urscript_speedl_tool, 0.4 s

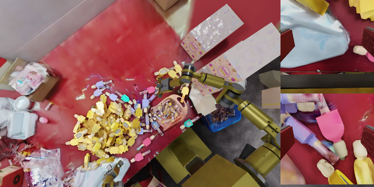R 116 1207 155, -43 90 -4, 6 7 100, 82. L -180 1177 -407, 0 100 -1, 76 1 66, 83. Camera 1304, 0 100 10, 100 0 0

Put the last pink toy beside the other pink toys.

speedl(in_tool([0.016, -0.002, 0.024, 0.01, 0.00, 0.03]), a=5) # right
rq_move(58) # right
speedl(in_tool([0.000, 0.000, 0.000, 0.00, 0.00, 0.00]), a=5) # left
rq_move(0) # left
